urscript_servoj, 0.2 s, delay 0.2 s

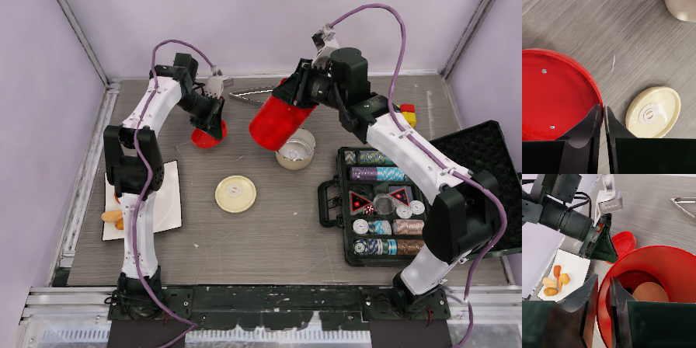R joints 27 95 84 -6 -19 30, 419 -14 296, 66 70 -27, 48 -67 -57, 11. L joints -9 131 118 -63 32 22, 449 156 93, 11 -56 -82, -59 -70 39, 3. Camera -178 8 943, 50 3 -86, 0 -100 -3
servoj([0.4631, 1.6554, 1.4636, -0.1006, -0.3392, 0.5204]) # right
rq_move(224) # right
servoj([-0.1554, 2.2915, 2.0626, -1.1065, 0.5601, 0.3865]) # left
rq_move(246) # left

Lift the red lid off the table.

servoj([0.6235, 1.8739, 1.6380, -0.1138, -0.2160, 0.3445]) # right
rq_move(255) # right
servoj([0.0200, 2.0518, 1.9632, -1.0718, 0.7441, 0.1077]) # left
rq_move(255) # left
